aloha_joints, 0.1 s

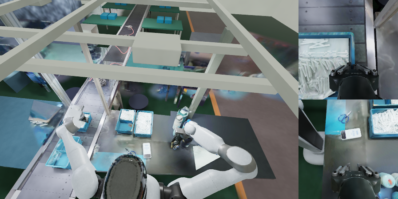R joints -110 -38 53 107 52 -14 -50, 400 -251 211, 0 31 -95, 100 2 1, 26. L joints -34 -47 147 -40 -125 38 35, 575 619 93, 20 2 -98, 1 -100 -2, 4. Camera -64 -66 1298, 65 5 -76, 10 -99 3
[-0.593, -0.815, 2.572, -0.693, -2.175, 0.660, 0.613, 0.04, -1.911, -0.663, 0.926, 1.860, 0.900, -0.250, -0.880, 0.25]

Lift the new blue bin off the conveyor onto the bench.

[-0.739, -0.820, 2.605, -0.861, -2.141, 0.639, 0.555, 0.00, -1.911, -0.663, 0.926, 1.860, 0.900, -0.250, -0.880, 0.26]
